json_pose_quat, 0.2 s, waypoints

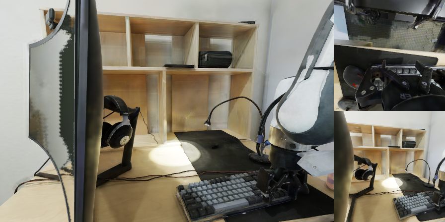R 333 30 53, 0 0 -100, -9 100 0, 88. Camera 18 407 375, 97 -16 -16, -16 -99 0
{"arm": {"position": [0.333, 0.030, 0.053], "rotation": [0.002, -0.045, 0.999, 0.002], "gripper": 0.088}}

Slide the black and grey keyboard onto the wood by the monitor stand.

{"arm": {"position": [0.339, 0.027, 0.053], "rotation": [0.008, -0.046, 0.999, 0.001]}}
